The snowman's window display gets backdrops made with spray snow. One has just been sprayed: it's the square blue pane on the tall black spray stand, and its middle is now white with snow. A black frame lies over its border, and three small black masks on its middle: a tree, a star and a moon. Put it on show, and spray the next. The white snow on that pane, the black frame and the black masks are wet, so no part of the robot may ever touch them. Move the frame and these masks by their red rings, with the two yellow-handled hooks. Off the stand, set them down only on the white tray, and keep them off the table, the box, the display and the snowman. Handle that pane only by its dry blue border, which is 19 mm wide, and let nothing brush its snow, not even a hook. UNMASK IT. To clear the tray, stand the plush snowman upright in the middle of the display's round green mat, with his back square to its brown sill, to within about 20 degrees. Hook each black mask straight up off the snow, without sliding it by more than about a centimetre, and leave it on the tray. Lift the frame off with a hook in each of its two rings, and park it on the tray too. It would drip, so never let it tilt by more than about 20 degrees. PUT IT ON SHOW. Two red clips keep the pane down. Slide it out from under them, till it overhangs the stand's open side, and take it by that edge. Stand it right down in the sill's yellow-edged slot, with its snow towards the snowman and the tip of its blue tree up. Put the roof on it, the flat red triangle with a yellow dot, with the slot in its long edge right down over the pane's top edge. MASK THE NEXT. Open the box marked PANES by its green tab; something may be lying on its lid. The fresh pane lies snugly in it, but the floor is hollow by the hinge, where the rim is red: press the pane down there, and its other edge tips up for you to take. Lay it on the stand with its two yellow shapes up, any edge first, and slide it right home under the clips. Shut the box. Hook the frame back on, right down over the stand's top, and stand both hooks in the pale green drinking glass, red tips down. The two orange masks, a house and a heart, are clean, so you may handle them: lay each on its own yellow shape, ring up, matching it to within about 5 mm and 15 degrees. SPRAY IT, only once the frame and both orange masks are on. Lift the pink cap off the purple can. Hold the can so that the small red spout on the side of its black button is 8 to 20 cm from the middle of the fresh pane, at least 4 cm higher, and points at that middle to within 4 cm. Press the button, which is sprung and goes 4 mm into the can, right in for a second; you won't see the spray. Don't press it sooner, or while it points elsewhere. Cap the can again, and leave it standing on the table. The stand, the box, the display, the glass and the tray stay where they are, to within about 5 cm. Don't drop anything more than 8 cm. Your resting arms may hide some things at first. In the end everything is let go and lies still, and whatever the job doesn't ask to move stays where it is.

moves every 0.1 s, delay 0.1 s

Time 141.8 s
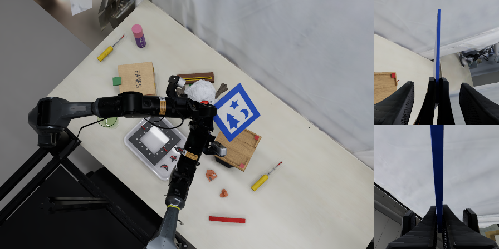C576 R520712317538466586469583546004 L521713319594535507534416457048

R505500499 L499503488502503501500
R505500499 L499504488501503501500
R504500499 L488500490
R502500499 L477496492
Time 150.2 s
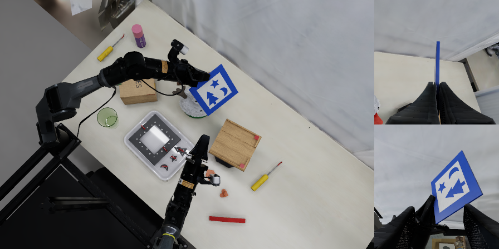C576 R518733297537487592500599514050 L517722350589546508538438431004

R510532490485504491500 L478513536514505506497
R510532490484503490500 L477513536514506506497
R511532490484503490500 L477516534514506506497
R511532489484503491500 L477519533513507506497
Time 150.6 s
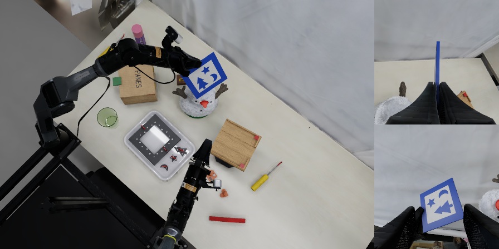C576 R520740295540494592509600502050 L512725361586549511538451422004

R511532489484503491500 L478520531513507506497
R511533489484503491500 L480525529512508506497
R512534489483503491500 L482530526512509507497
R512535488483503492500 L484534524511509507497
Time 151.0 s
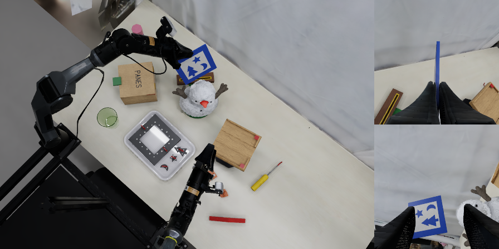C576 R523746292542502591521597488050 L505731372584552512534466412004

R512536488482502492500 L488540520510510507497
R512536487482502492500 L492545517509510507497
R512536487482502492500 L494548515508510507497
R508529490487502495500 L496535510505506505497
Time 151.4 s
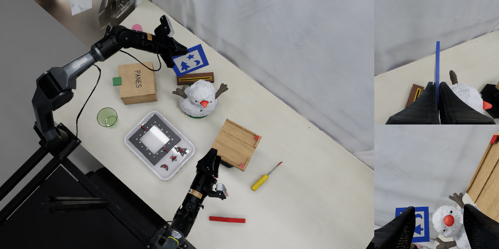C576 R527754289545511588530591473050 L502743379582557510526480406004

R508529489487502496500 L498534508505505504497
R510530487486502495500 L499537508506506504497
R512532484484502494500 L499544508507507505497
R508527488487501496500 L498535506505505504497
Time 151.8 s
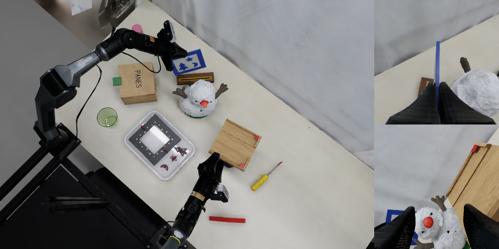C576 R530761285549518585537584461050 L501756382579561509518490402004

R509529487486501496500 L500536504505505504497
R511532484484501495500 L503538502506505503497
R512534482483501494500 L504540502506506503497
R514538479480501493500 L514536500503504502497
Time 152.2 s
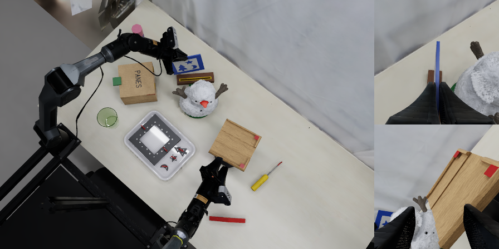C576 R534767282551525582543575450050 L502767383577563509513499401004

R517541476478501492500 L524528497501503500497
R512532481483501495500 L521515496
R514532482483500494500 L512504496
R518534480481500493500 L504498498
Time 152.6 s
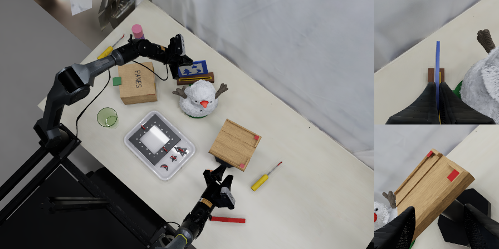C576 R539776277555535576549561437050 L508775383577564508510501400004

R514528483485500495500 L501497500
R517526485484499494500 L501498499
R523527485483498493500 L500498499
R520522488486498494500
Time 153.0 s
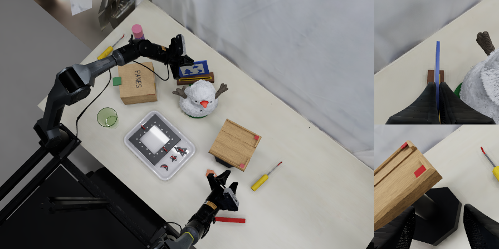C576 R543784272557543570552547429050 L508775383577563508510500401004

R524521490486497494500
R529522490484497493500
R525519491487498493500
R527520491486497493500
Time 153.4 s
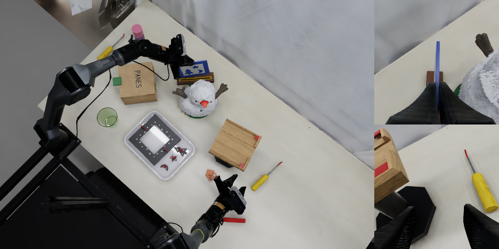C576 R552791270559550564559528424050 L508774382577563508510500401004

R528522491486497494500
R530520492486497494500
R519515494490498497500
R515514493491498498500
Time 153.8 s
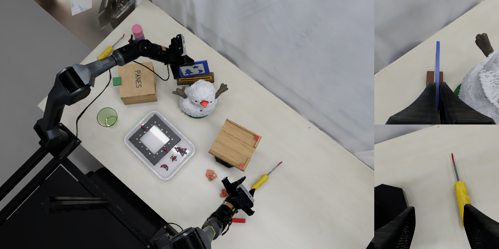C576 R561796268561553560563514424050 L508774382577563508510500401004

R513515493492498499500
R514515493492498498500
R512514494493499499500
R510512495494499499500
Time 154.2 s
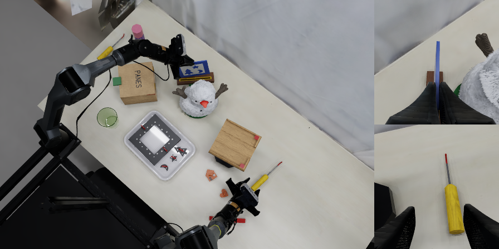C576 R564798267561554558566507425050 L508774382577563508510500401004

R509511495494499500500
R509511494495500500500
R508511494495500500500
R508512494495500500500
